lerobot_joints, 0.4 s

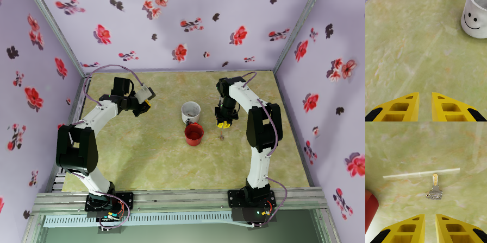R joints 15 117 94 -79 -7 18, 323 -206 74, -24 7 -97, -11 -99 -5, 10. L joints -13 97 70 -26 26 41, 413 150 133, 45 -52 -73, -84 -53 -13, 11. Camera -162 -8 947, 51 -1 -86, -2 -100 0
{"right_j1.pos": 14.9, "right_j2.pos": 116.7, "right_j3.pos": 93.8, "right_j4.pos": -79.3, "right_j5.pos": -7.0, "right_j6.pos": 18.5, "right_grip.pos": 10, "left_j1.pos": -12.5, "left_j2.pos": 97.4, "left_j3.pos": 70.3, "left_j4.pos": -25.7, "left_j5.pos": 25.5, "left_j6.pos": 40.7, "left_grip.pos": 12}

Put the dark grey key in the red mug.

{"right_j1.pos": 14.9, "right_j2.pos": 117.2, "right_j3.pos": 94.4, "right_j4.pos": -80.4, "right_j5.pos": -6.8, "right_j6.pos": 18.3, "right_grip.pos": 11, "left_j1.pos": -12.5, "left_j2.pos": 97.4, "left_j3.pos": 70.3, "left_j4.pos": -25.7, "left_j5.pos": 25.5, "left_j6.pos": 40.7, "left_grip.pos": 12}
